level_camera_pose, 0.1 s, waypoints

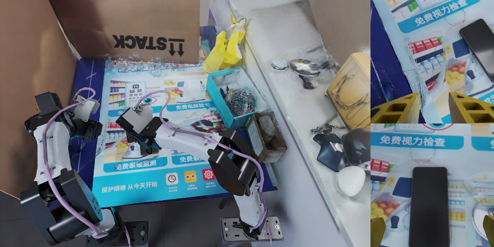R -137 715 454, -14 75 65, 98 0 21, 94. L -318 667 432, 19 80 56, 95 -1 -30, 27. Camera 837, 1 83 56, 100 -1 0
R466679363486575565598500521094 L420667358519580556595499470027

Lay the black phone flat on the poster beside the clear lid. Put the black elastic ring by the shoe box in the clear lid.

R467679362487576563598498521094 L421667358520580556595498469027
